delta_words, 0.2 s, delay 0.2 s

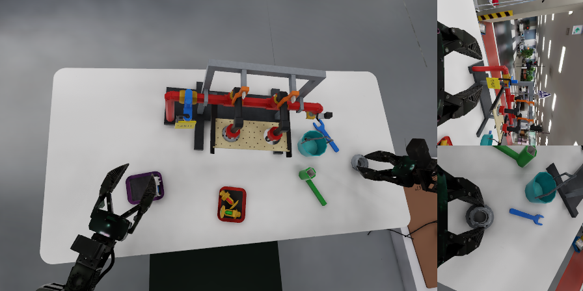R 640 823 180, -37 86 35, 68 -1 73, 48. L -85 669 109, 37 11 92, 93 1 -37, 60. Camera 850, 16 95 25, 99 -16 0

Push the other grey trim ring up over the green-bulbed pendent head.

R left 1 up 6 near 2 tipaway 0 close 23 L tipaway 0 open 1
